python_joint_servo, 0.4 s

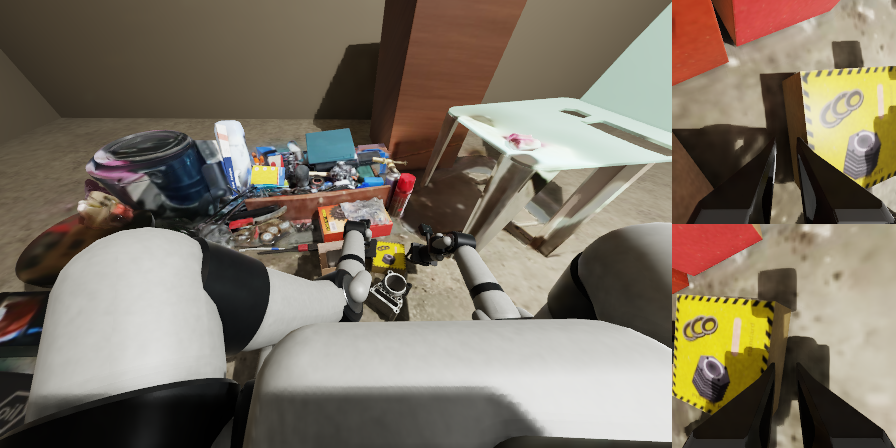R joints 0 16 3 -86 26 59 -11, 530 -231 42, 42 29 -86, -3 -94 -33, 19. L joints -2 -34 7 -59 -36 50 -22, 554 -78 37, 29 -40 -87, -29 -90 32, 19. Torso joints 11. Base. Camera 63 62 726, 69 -2 -73, -2 -100 1
right.servo_j([-0.004, 0.287, 0.056, -1.493, 0.450, 1.028, -0.190])
right.gripper.move(0.019)
left.servo_j([-0.036, -0.590, 0.117, -1.035, -0.624, 0.865, -0.376])
left.gripper.move(0.019)
torso.move(0.011)
base.move(0.000, 0.000, 0.000)

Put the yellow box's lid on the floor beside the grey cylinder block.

right.servo_j([-0.015, 0.311, 0.054, -1.475, 0.438, 1.008, -0.233])
left.servo_j([-0.078, -0.520, 0.066, -1.026, -0.500, 0.871, -0.375])
left.gripper.move(0.020)
